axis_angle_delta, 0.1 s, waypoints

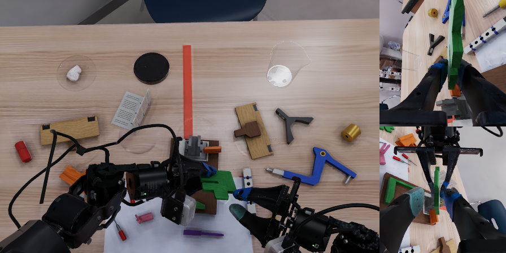R 225 -77 152, 42 89 -16, 65 -18 74, 22. L 280 -44 114, 16 -92 -36, -65 18 -74, 6. Camera 125 2 814, 33 -1 -94, -3 -100 0

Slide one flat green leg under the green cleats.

right position: 0.2 0.4 0.1; rotation: 0.89 -0.26 0.37 1.3; gripper: 2.2
left position: 0.1 0.0 0.0; rotation: 0.69 -0.25 0.68 0.8; gripper: 0.0
